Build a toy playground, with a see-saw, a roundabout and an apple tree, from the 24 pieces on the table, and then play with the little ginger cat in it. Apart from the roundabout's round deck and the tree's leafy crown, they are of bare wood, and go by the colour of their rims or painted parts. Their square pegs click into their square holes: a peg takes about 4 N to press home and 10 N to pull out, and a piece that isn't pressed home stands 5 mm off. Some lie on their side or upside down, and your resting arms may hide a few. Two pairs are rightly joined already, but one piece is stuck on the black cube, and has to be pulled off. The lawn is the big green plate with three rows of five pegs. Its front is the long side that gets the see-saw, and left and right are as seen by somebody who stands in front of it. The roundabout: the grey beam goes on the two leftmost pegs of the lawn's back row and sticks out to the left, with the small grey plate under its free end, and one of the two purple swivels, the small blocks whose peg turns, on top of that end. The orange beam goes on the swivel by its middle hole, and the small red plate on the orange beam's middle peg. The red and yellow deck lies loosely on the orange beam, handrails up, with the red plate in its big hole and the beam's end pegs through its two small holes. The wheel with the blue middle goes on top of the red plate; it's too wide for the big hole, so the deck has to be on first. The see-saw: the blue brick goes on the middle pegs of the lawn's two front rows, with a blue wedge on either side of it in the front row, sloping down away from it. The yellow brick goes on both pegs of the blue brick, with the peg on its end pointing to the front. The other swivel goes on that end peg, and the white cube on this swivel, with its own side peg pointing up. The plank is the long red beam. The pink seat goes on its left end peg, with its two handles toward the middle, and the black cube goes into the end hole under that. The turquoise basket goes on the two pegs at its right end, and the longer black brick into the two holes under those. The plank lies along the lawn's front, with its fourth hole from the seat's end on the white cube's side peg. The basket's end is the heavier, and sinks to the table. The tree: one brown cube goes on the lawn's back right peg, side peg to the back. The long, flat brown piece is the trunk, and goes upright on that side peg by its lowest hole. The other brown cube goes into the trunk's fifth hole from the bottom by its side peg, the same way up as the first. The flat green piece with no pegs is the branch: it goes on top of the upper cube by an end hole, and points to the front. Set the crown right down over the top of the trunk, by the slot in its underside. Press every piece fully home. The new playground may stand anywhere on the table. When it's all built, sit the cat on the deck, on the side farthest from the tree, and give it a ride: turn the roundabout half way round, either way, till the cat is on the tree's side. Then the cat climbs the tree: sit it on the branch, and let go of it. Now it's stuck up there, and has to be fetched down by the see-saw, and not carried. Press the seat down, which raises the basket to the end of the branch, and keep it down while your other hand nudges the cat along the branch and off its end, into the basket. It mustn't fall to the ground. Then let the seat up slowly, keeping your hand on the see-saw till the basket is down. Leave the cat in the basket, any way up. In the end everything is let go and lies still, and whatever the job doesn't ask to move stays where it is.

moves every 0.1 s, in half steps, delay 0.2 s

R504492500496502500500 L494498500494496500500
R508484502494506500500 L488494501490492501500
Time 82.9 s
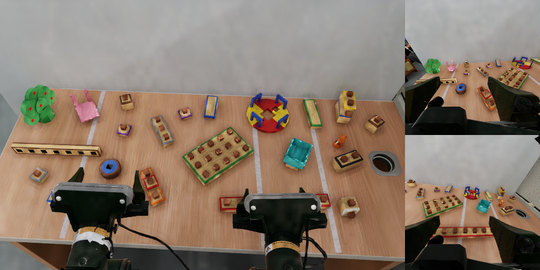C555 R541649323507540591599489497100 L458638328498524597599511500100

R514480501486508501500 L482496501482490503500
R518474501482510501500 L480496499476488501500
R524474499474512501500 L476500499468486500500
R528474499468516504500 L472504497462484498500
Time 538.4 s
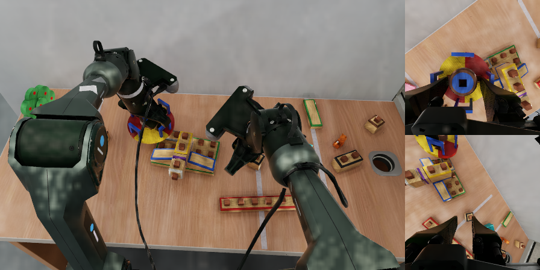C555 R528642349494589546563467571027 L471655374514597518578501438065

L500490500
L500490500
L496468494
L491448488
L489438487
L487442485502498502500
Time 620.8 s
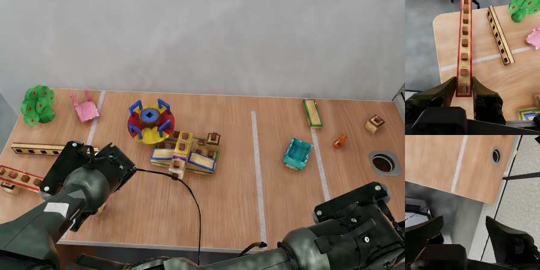C555 R580642289545588512585453523085 L440660324451586517529498596031

L500508494
L500504496
hold
hold
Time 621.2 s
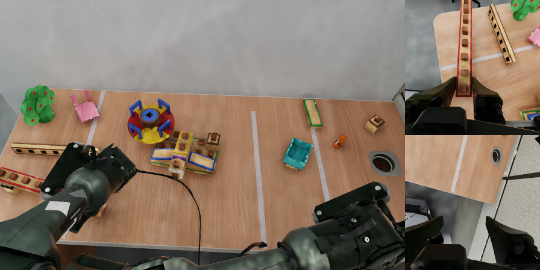C555 R580642289545588512585453523085 L440661323451586515529500596031

hold
L500502498
L502504496
L502502496
hold
L500502500
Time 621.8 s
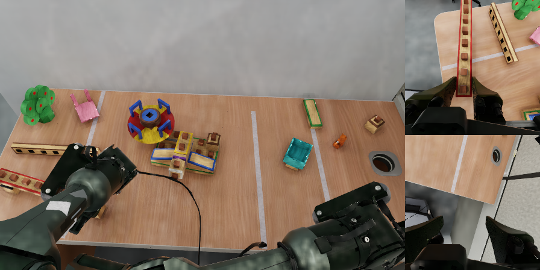C555 R580642289545588512585453523085 L440661323451586515529500596031

L500506500
L500508500
L500510500
L500512500
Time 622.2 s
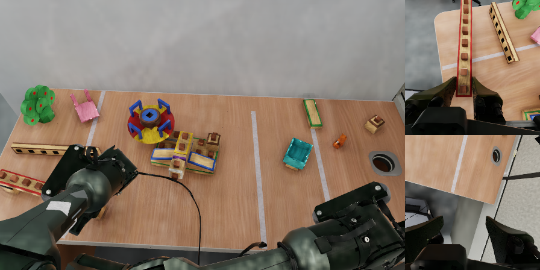C555 R580642289545588512585453523085 L440662323451586515529500596031

L500514500
L502512500
L504510500
L504508500
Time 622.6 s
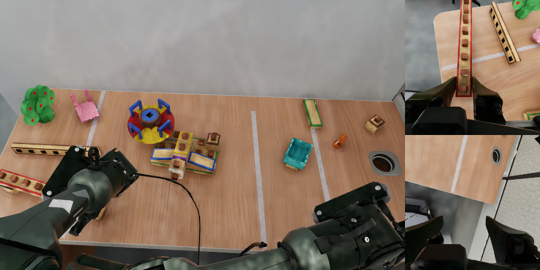C555 R580642289545588512585453523085 L440663323449585515529500596031

L506508500
L506506498
L506506498
L504506498
L504506498
L504506498
L502504498
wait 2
L502492498498498498490
L500482498
L502472498498500496490
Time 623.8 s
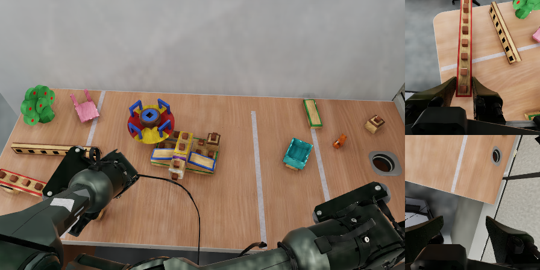C555 R580642289545588512585453523085 L440664323449585515530500595031

L504466500
L500468500
L492472500
L488484501502498506490
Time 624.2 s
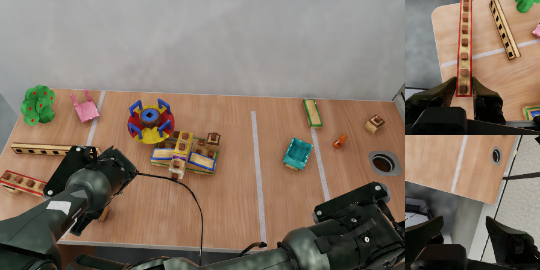C555 R580642289545588512585453523085 L442662322454588514530501595031

L488490503504498506490
L488494505504498506490
L488492505504498506490
L488490505502498506490
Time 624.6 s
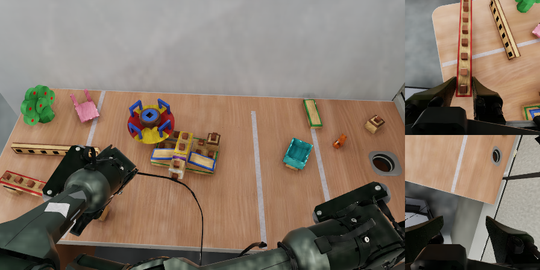C555 R580642289545588512585453523085 L442663322455588514530500595031

L488488505502500506490
L488488503502500506490
L488488505502500506490
L488488505502500506490
L490490503
L492490502
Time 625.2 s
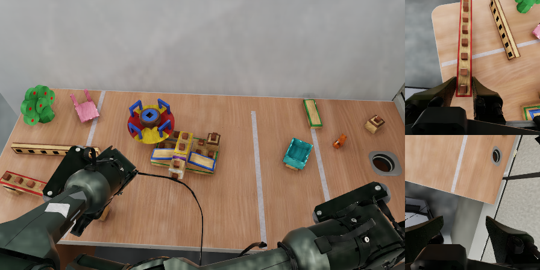C555 R580642289545588512585453523085 L442662322454588515530500595031

L494492502
L496494500
L498494500
L498496500
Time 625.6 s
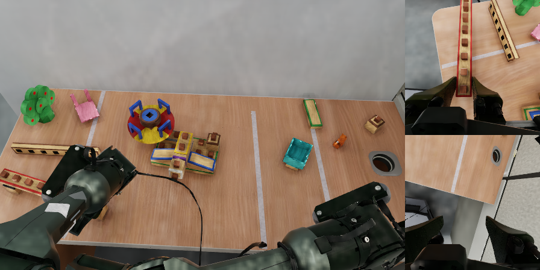C555 R580642289545588512585453523085 L441662323453587515530500595031

hold
hold
hold
L500496500
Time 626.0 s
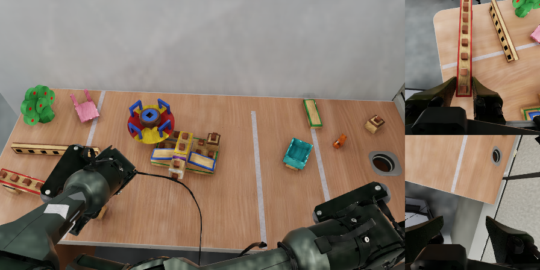C555 R580642289545588512585453523085 L441661323452587515530499596031

L500490498498500500490
L504490496498502500490
L508490494498504500490
L510496493
L510500495
L508508500
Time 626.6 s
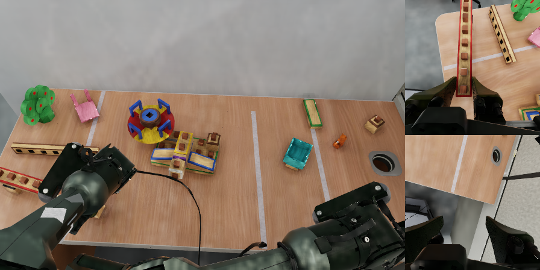C555 R580642289545588512585453523085 L441659322451586516529499596031

L508516502
L508514500
L508514500
L506512500498504498490
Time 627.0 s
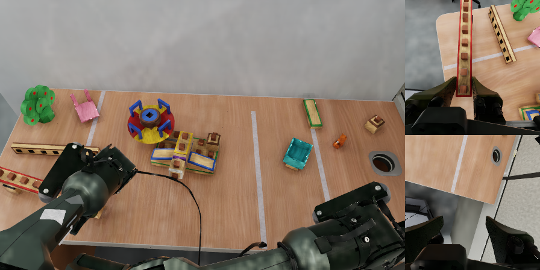C555 R580642289545588512585453523085 L441659322451586516529499596031

L506512500498506498490
L506512500498506498490
L506510500
L504508500
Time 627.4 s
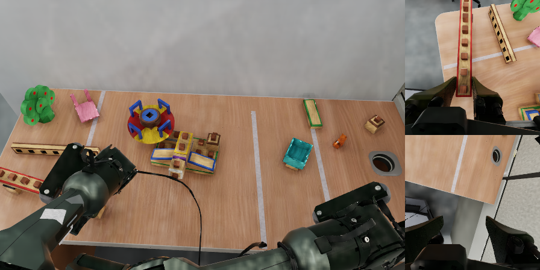C555 R580642289545588512585453523085 L441660322452586516530499596031

L502506500
L502504500
hold
hold
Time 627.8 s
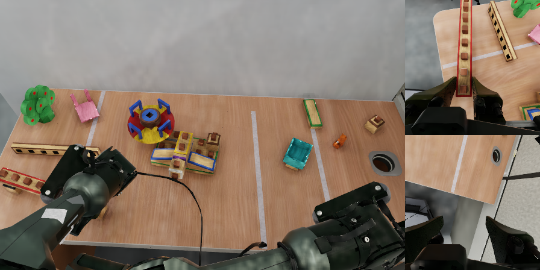C555 R580642289545588512585453523085 L442661322453587516531499595031

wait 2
L500504498
L500506498498500500490
L500510498
L500510500
L500514500
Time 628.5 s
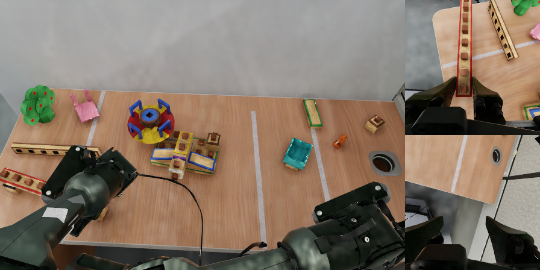C555 R580642289545588512585453523085 L442662322453587515532500595031

L498516500
L500512500
L502506502
hold
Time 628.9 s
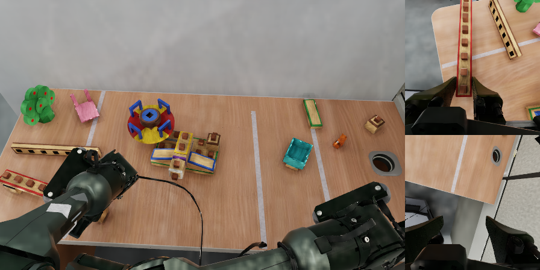C555 R580642289545588512585453523085 L441664322452587515532501595031

hold
hold
L500502500502498498523
L500502500500498498523
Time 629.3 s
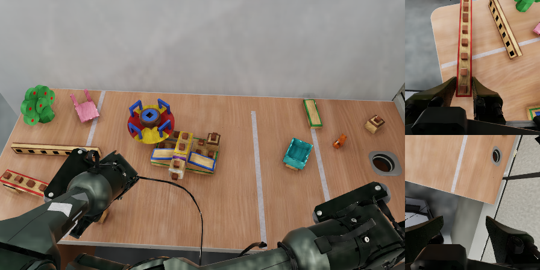C555 R580642289545588512585453523085 L441664322452587515532501595031

L500502500500498498519
hold
hold
hold
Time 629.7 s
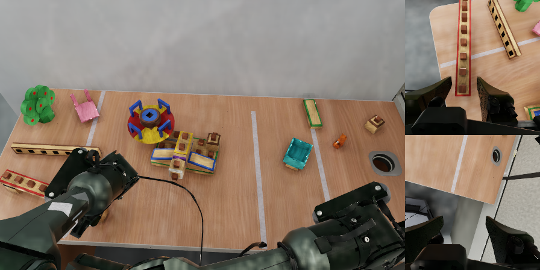C555 R580642289545588512585453523085 L442664322453587516533500595052

hold
hold
hold
L512478495
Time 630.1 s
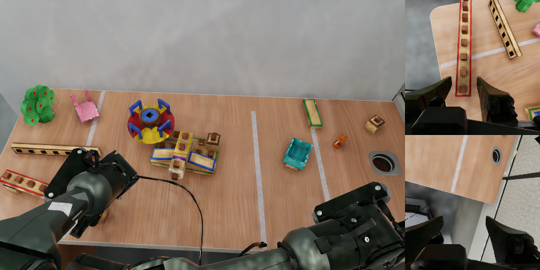C555 R580642289545588512585453523085 L442664322453587516532500595052

L524458491
L528446491
L527446489
L524454499506504498521
L520458509512508493521
